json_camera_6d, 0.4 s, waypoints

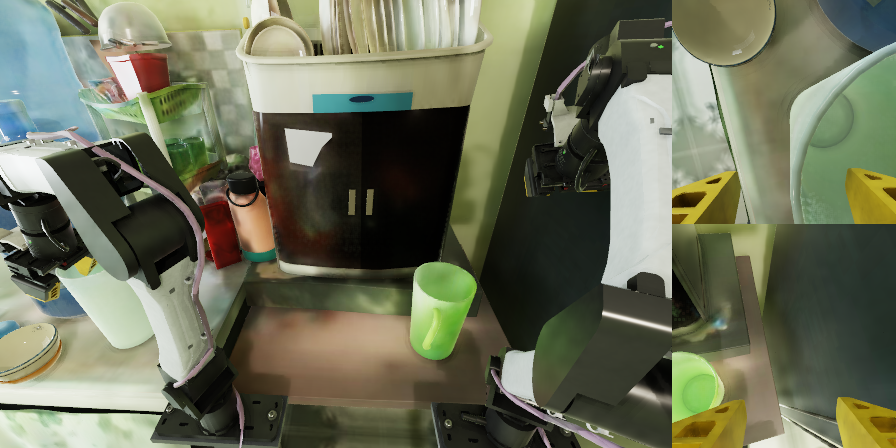R 350 -59 475, 34 27 90, 94 -6 -34, 47. L -480 102 547, -27 76 59, 23 -55 80, 54. Camera 559, -3 -86 -52
{"right": {"position": [0.350, -0.059, 0.475], "rotation": [0.035, -0.960, 0.278, 0.939, -0.063, -0.337], "gripper": 0.047}, "left": {"position": [-0.480, 0.102, 0.547], "rotation": [-0.936, -0.351, 0.031, 0.232, -0.547, 0.805], "gripper": 0.054}}

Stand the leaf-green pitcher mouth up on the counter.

{"right": {"position": [0.350, -0.058, 0.475], "rotation": [0.035, -0.960, 0.278, 0.939, -0.063, -0.337], "gripper": 0.048}, "left": {"position": [-0.412, 0.038, 0.533], "rotation": [-0.820, -0.513, 0.254, 0.520, -0.482, 0.705], "gripper": 0.054}}
